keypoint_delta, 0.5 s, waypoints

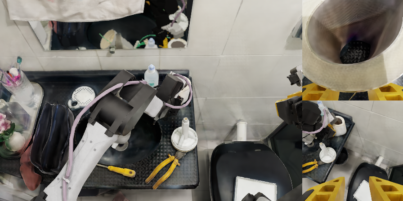R 323 621 311, -30 75 59, 90 1 44, 27. L 81 973 499, 31 79 53, 86 0 -50, 29. Camera 1027, 0 89 45, 100 0 0

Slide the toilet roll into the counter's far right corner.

R500498500504502501496502496 L502495512500496504509496500
